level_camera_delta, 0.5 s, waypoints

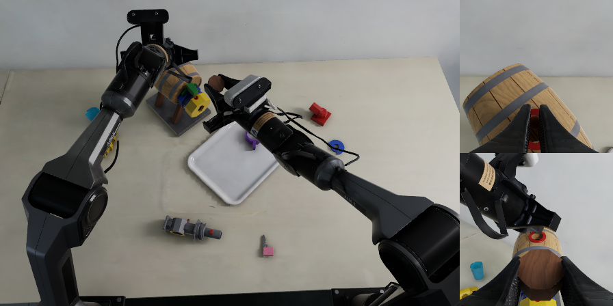R -30 560 432, -66 8 75, 75 1 66, 33. L -152 598 561, 0 65 76, 100 -1 1, 9. Camera 857, 0 90 44, 100 0 0

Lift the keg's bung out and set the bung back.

R500500500500500500487 L503507498500500500491
